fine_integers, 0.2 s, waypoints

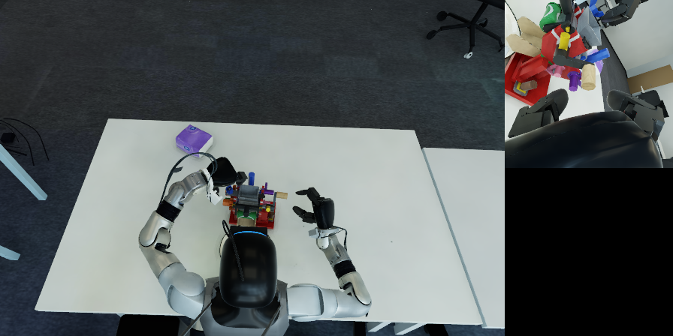R 323 -156 179, 52 82 -25, 50 -5 86, 45, tips -16 57 131, -17 111 128, -50 43 60. L 348 66 204, 15 -9 -98, 35 -93 14, 56, tips 12 48 126, 12 114 133, 45 40 55. Camera -152 3 1053, 56 -1 -83, 2 -100 3
32271,-15611,17854,12071,21219,18793,4529,-1568,5682,13072,-1743,11140,12814,-4976,4292,5984,34838,6551,20414,29681,5538,1974,5589,1151,4832,12601,1226,11379,13342,4500,3975,5473

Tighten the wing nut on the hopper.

32258,-15583,17838,11975,21209,18767,4104,-1576,5620,13078,-1756,11186,12819,-4973,4294,5964,34842,6418,21019,27692,9854,-452,6308,1143,4861,12601,1220,11350,13339,4500,3976,5466
